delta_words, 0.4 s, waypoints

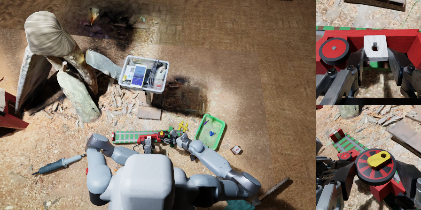R 29 1340 336, -75 51 41, 59 25 77, 56. L -70 1435 320, -3 71 71, 100 -3 8, 32. Camera 1568, 0 92 40, 100 0 0

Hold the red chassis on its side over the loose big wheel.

R left 24 down 7 away 18 tipaway 6 ccw 4 tipright 3 close 41 L left 14 down 3 away 20 tipaway 7 cw 1 tipleft 1 close 32
